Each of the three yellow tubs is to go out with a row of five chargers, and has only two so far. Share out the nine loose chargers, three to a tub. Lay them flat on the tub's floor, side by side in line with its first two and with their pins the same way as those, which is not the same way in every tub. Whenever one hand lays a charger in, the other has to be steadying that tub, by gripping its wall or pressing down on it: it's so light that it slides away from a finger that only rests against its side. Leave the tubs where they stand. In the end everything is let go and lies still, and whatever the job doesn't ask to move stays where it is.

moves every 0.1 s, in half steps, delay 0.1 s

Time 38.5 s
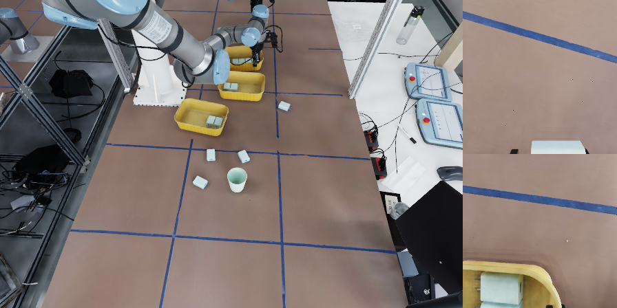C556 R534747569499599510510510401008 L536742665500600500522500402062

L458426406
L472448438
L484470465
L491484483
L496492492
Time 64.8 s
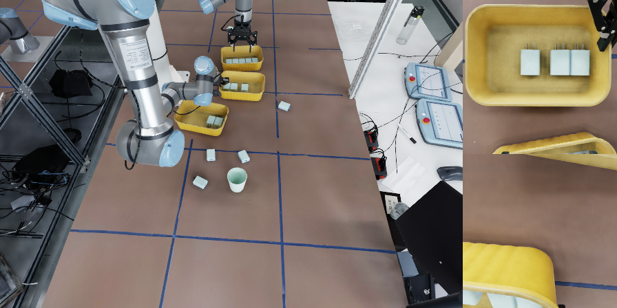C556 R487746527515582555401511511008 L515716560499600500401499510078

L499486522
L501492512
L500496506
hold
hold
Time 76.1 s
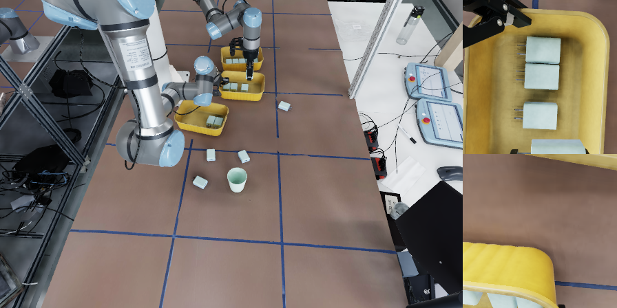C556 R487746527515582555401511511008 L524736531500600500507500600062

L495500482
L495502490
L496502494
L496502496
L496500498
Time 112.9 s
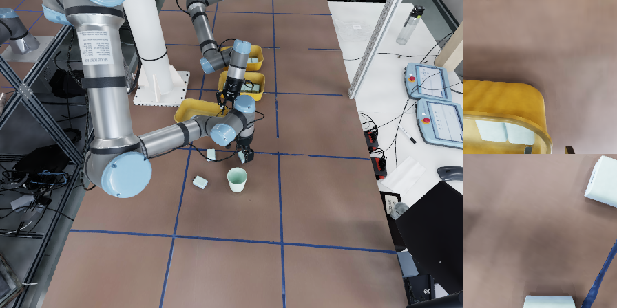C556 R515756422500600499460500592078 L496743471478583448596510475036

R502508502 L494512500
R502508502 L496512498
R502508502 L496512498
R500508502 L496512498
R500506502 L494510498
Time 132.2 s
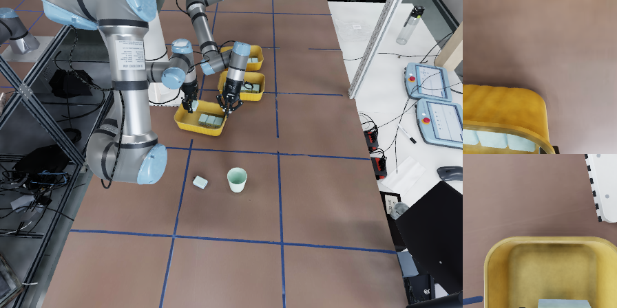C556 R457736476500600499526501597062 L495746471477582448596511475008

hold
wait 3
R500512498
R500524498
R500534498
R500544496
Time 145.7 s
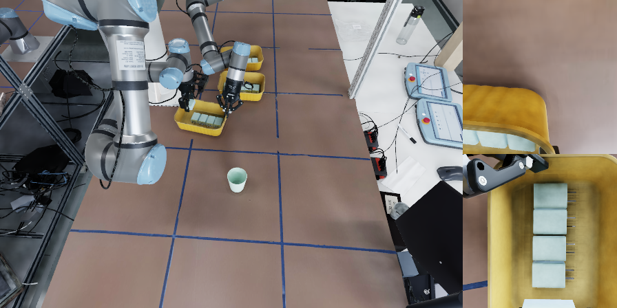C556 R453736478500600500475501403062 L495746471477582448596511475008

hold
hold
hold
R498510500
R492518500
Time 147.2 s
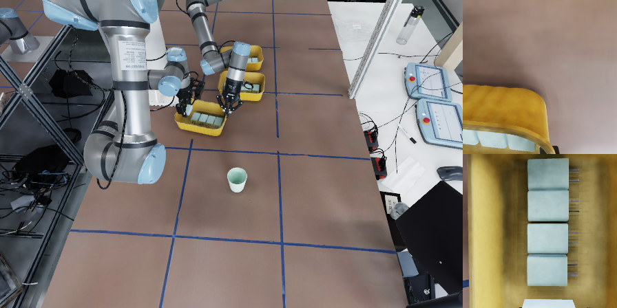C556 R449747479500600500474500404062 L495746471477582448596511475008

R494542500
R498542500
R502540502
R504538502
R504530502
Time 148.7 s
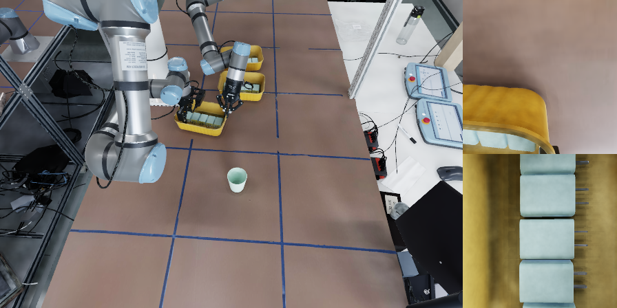C556 R448757478500600500473500404070 L495746471477582448596511475008

R500444502
R500418500
R500400498
R500386498500500500518
R500378498500500500518
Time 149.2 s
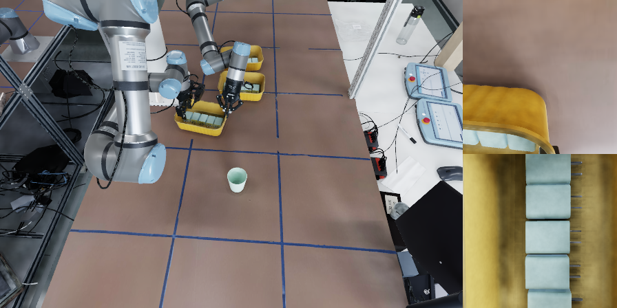C556 R448746479500600500473500404070 L495746471477582448596511475008

R500376498500500500518
R500374498500500500518
R500404498
R500434500
R500462500
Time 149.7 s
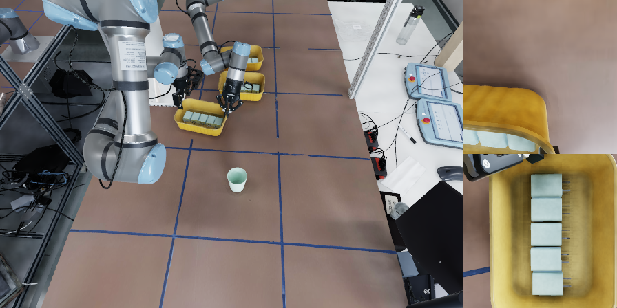C556 R448729478500600500473500404088 L495746471477582448596511475008

R500480500
R500490500
R500494500
R500496502
hold
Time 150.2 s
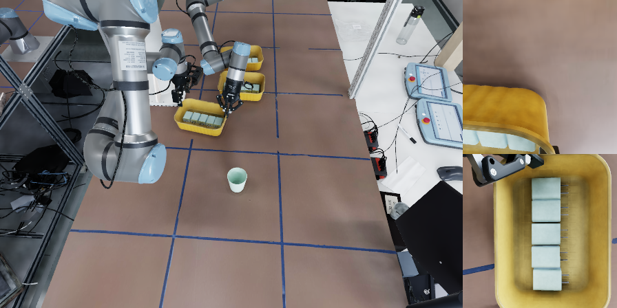C556 R448727478500600500473500404088 L495746471477582448596511475008

hold
hold
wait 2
L500500498500500500529
L500500498500500500529
L500500498500500500529
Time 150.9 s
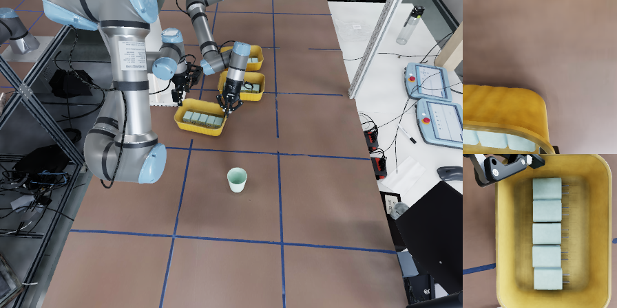C556 R448726479500600500473500404088 L495746471477582448596511475008

L500500498500500500529
L500490498500500500522
L500480498500500500508
L500460498
L498442498
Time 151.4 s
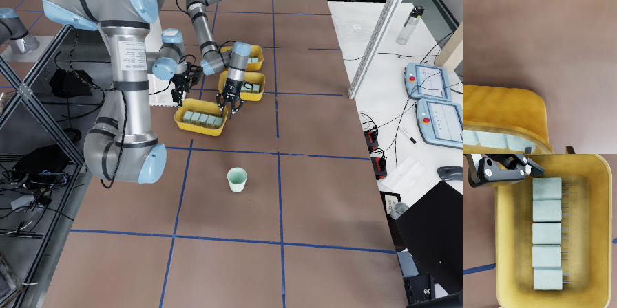C556 R448727479500600500473500404088 L495744471477582448596511475037

L498422502
L498402502
L498394502500500500524
L498392502500500500524
L498418502500500500524
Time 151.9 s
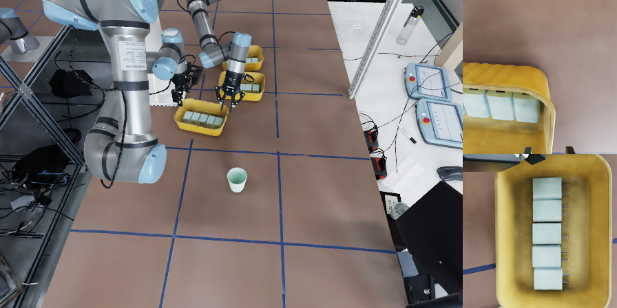C556 R448727479500600500473500404088 L495731471477582448596511475037

L498444502500500500524
L498468502500500500515
L500484502
L500494502
hold
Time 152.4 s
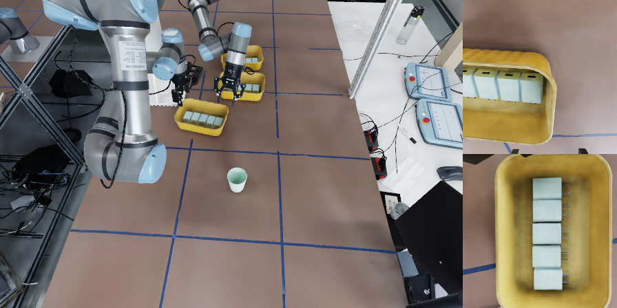C556 R448727479500600500473500404088 L495724471477582448596511475060

L500506500
L500506500
L500506500
L500506500
L500504500
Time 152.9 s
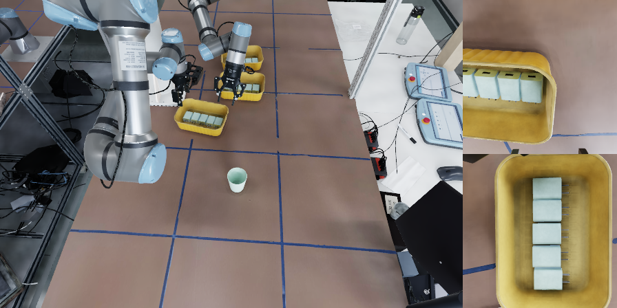C556 R448727479500600500473500404088 L495724471477582448596511475060

hold
hold
hold
hold
hold
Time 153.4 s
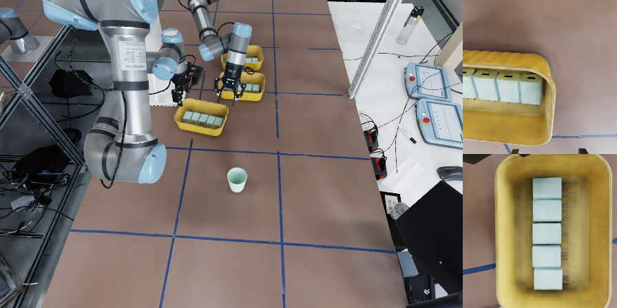C556 R448727479500600500473500404088 L495725471477583448596511475060

hold
hold
hold
hold
hold
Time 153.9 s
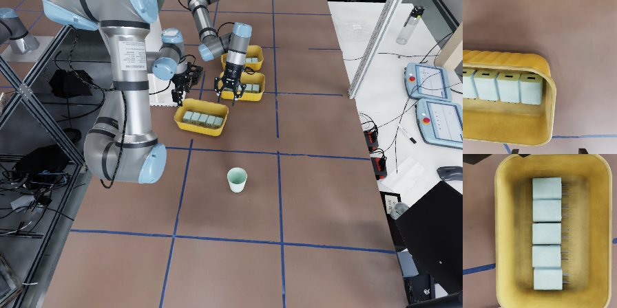C556 R448726479500600500473500404088 L495725471477583448596511475060

hold
hold
hold
hold
hold
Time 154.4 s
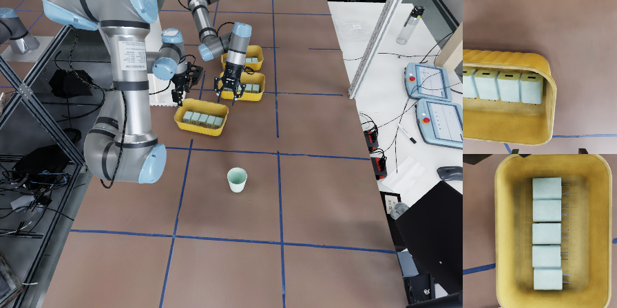C556 R448726479500600500473500404088 L495724471477582448596511475060

done
